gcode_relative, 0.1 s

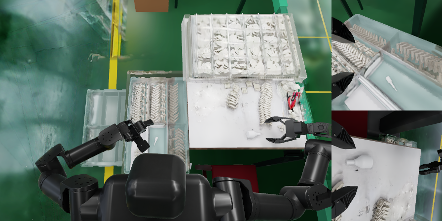R 308 -520 481, 10 71 -69, 99 1 16, 73. L 380 68 284, 35 -40 -85, -45 72 -53, 58. Camera 60 -18 1526, 32 -1 -95, 0 -100 1

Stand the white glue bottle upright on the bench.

T1 G91 G1 X-2.2 Y-0.6 Z-1.5 A0.1 B0.1 C0.3 S72.9
T2 G91 G1 X-8.5 Y-5.3 Z-15.4 A4.7 B-0.7 C-6.5 S51.6
